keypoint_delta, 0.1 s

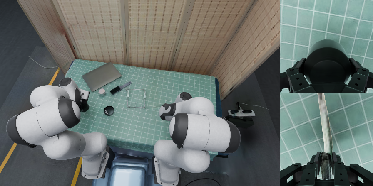R 278 1099 418, 0 100 0, -55 -1 -84, 18. L -408 1067 494, 0 100 1, -7 1 -100, 67. Camera 1171, 2 87 49, 100 -2 0

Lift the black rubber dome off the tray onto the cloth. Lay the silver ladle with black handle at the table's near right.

R525505488494501483509501515 L475499502501500538496500459
